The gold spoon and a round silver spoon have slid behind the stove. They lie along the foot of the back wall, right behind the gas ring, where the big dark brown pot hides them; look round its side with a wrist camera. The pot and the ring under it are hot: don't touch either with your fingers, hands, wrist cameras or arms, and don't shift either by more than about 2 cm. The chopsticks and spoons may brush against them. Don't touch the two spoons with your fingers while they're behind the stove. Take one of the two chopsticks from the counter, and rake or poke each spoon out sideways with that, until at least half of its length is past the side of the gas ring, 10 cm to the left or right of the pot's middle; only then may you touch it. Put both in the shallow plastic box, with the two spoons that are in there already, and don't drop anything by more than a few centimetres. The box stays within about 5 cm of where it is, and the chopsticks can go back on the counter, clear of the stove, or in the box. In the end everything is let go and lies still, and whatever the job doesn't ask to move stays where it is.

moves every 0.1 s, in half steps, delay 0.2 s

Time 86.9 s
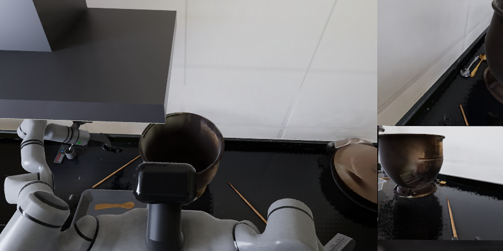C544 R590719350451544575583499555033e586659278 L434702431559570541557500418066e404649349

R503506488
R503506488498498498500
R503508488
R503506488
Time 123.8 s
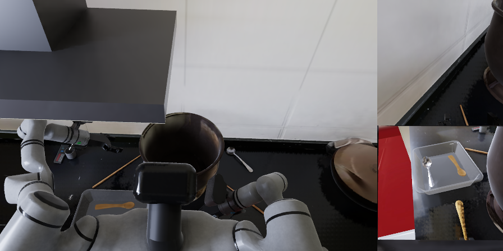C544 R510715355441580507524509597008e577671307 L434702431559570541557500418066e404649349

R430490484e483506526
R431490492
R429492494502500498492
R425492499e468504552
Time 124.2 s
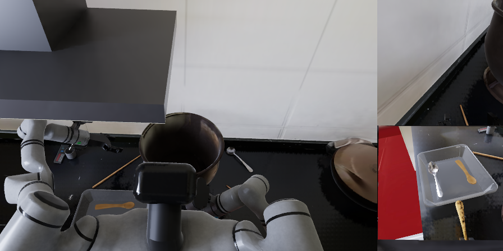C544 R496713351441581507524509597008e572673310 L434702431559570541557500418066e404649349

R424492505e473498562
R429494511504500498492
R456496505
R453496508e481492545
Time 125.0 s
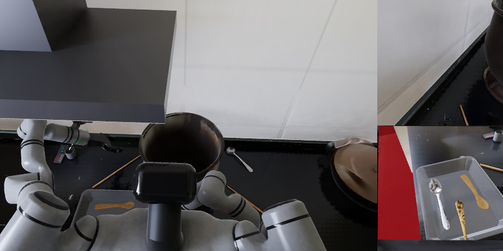C544 R470713354444582509525507597008e558672328 L434702431559570541557500418066e404649349

R442504521502506498492e465480548
R426500521504504500492e466468567
R457498515
R460500517504500500492
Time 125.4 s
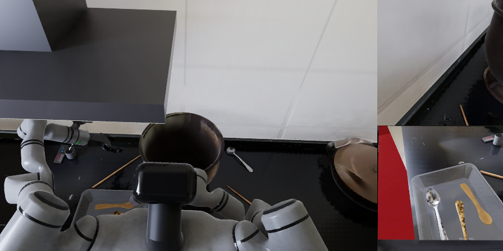C544 R461713357445583511529506596008e551670334 L434702431559570541557500418066e404649349

R445506525502504500492e467468546
R431504526504504502492
R459500515
R459504513504500500492e474468531
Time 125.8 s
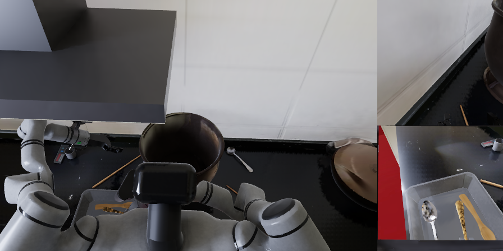C544 R450715361445583514531504595008e545664343 L434702431559570541557500418066e404649349

R446512521504504500492e463454541
R443510527506502501492
R462506517
R480518504e486478516
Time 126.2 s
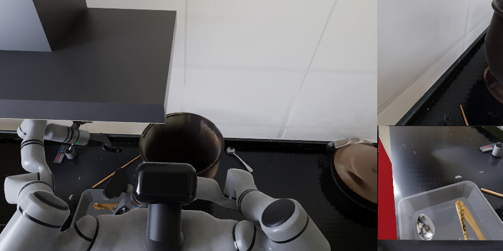C544 R439717366446582518533501594008e538657350 L434702431559570541557500418066e404649349

R490528499e494482515
R497528504
R497522504
R498518500
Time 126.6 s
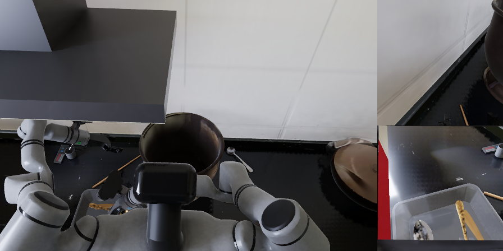C544 R436721367446582518533501594008e535653352 L434702431559570541557500418066e404649349

R498514498e494478517
R498514498500502500492e492470521
R497510506
R499512506
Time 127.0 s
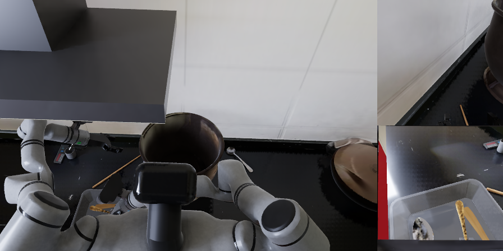C544 R436725366446582518533501594008e534652353 L434702431559570541557500418066e404649349

R498510500
R498504498500500500514e493482511
R498502498500500500512e495482513
R498498504502498500509
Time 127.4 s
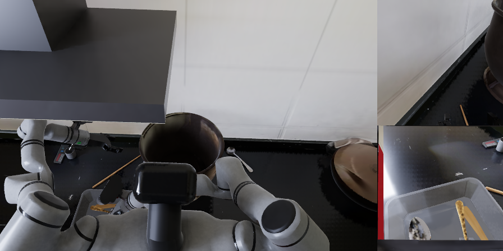C544 R436727366446582519534501594010e533650354 L434702431559570541557500418066e404649349

hold
hold
hold
hold
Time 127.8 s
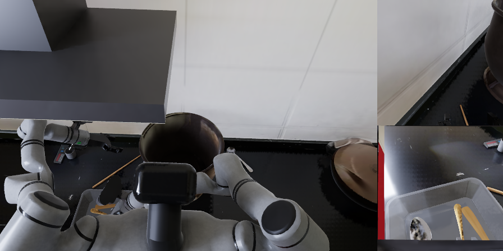C544 R436727367446582519533500594019e533648356 L434702431559570541557500418066e404649349

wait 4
R502492500
R502484500
R522474485496496498500
R545470472491492495500e534460534
R557470471491492493500e541452537
R535480492498496496500
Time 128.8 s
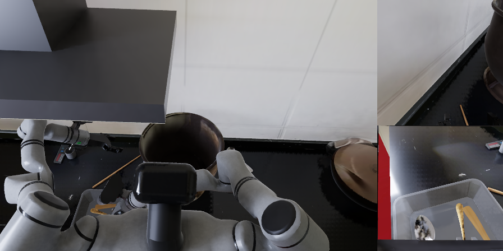C544 R440723363446583514530503595019e536645358 L434702431559570541557500418066e404649349

R537482488498496496500
R551476474493492495500
R561472471491492495500
R537482490496496497500
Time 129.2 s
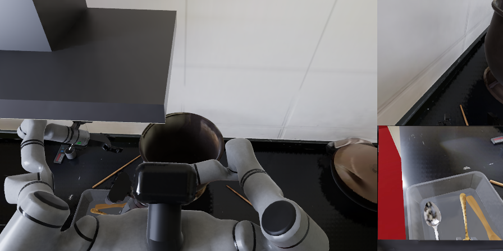C544 R447719359448585509525505597019e541640362 L434702431559570541557500418066e404649349

R539486489496496497500
R554480479494494497500
R566476476494494497500
R539486491
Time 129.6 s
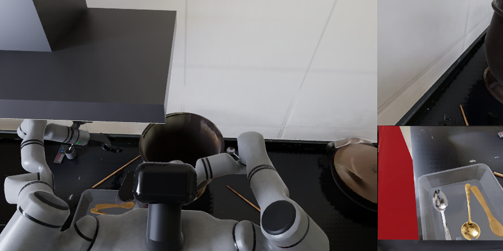C544 R458714353450587502520509598019e550635365 L434702431559570541557500418066e404649349

R541492493
R559488485498498500500
R573488483496496498500
R573492491
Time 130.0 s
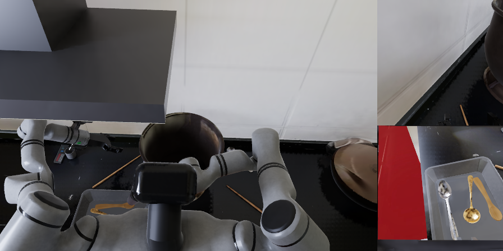C544 R466711350451587499517511598019e559633365 L434702431559570541557500418066e404649349

R574496495
R574498497498502502500e586506464
R575502503500506504500e591508453
R577508507500510502500
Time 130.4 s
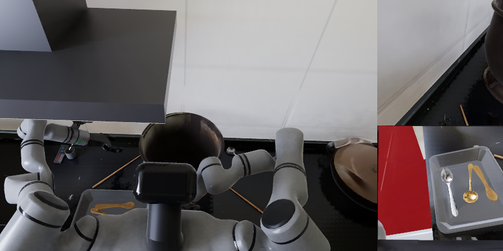C544 R483709348450587497514512598019e576630360 L434702431559570541557500418066e404649349

R576508511502508502500
R573508520502510504500
R572510526502512504500
R572512528502512504500e566482430
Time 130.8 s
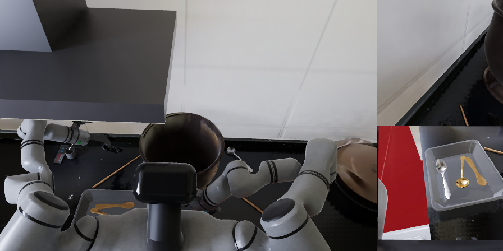C544 R497710350448585501519511598019e592628350 L434702431559570541557500418066e404649349

R568512532504512503500e556482431
R567512536502516504500
R565512539504516503500
R564512545504516503500
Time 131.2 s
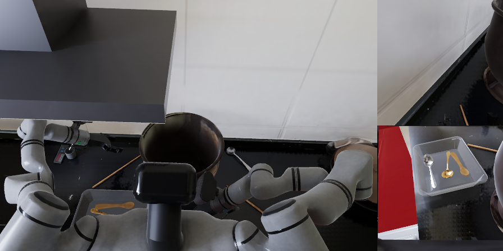C544 R510712356445583507525508596019e604624338 L434702431559570541557500418066e404649349

R560512547504516503500
R556512550502518502500
R533508526500512500500
R530506531502510502500
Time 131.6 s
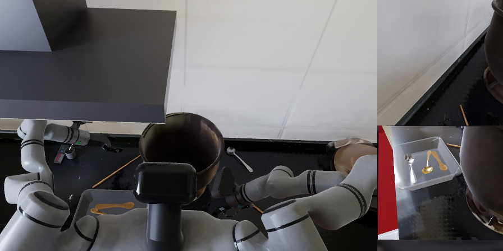C544 R523715366445582516535505594019e608619331 L434702431559570541557500418066e404649349

R537510544504512502500
R551512554502518502500
R528506529500510502500e506516481
R526508529498512502500e504520485
